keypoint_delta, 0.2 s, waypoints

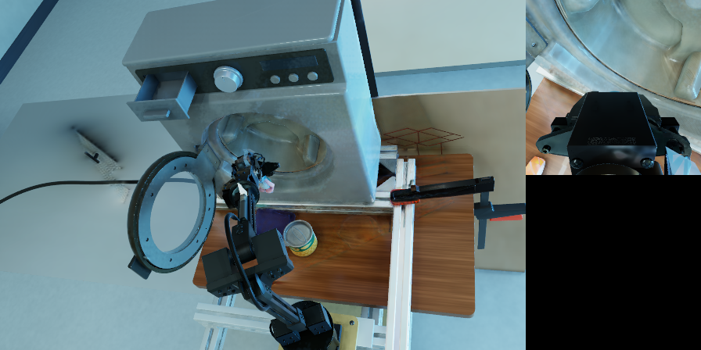R -269 738 571, -14 78 62, 98 0 22, 32. Camera 919, -27 76 59, 94 33 0

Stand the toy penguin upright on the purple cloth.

R488528481523503499460503488
